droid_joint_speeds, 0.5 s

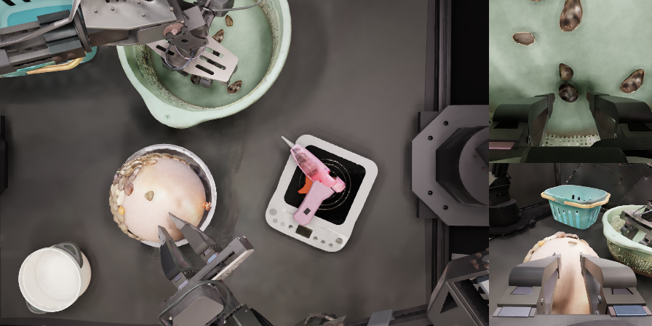R joints 35 27 11 -85 76 127, -85 20 161, 72 66 -22, 68 -74 0, 20. L joints 21 39 -17 -3 72 -45, 158 7 24, -12 6 -99, -44 -90 0, 35. Camera 22 -132 689, -3 8 -100, 0 -100 -8

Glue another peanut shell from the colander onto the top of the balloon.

[0.00, 0.00, 0.00, 0.00, 0.00, 0.00, 0.69, 0.00, -0.01, 0.01, 0.00, -0.01, -0.01, 0.45]
